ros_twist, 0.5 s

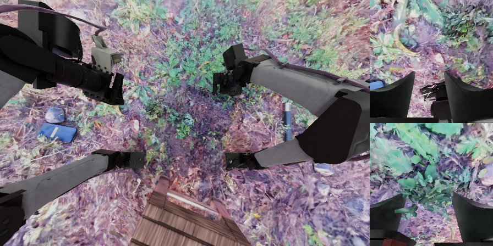R 349 -193 29, 30 -4 -95, -1 -100 3, 86. L 242 277 181, 28 -10 -96, -34 -94 0, 57. Camera 75 15 550, 20 -1 -98, 1 -100 1

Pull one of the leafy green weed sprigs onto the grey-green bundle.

right_twist: {linear: {x: 0.006, y: -0.001, z: -0.024}, angular: {x: 0.00, y: 0.01, z: 0.00}}
right_gripper: {position: 0.087}
left_twist: {linear: {x: 0.000, y: 0.000, z: 0.000}, angular: {x: 0.00, y: 0.00, z: 0.00}}
left_gripper: {position: 0.057}
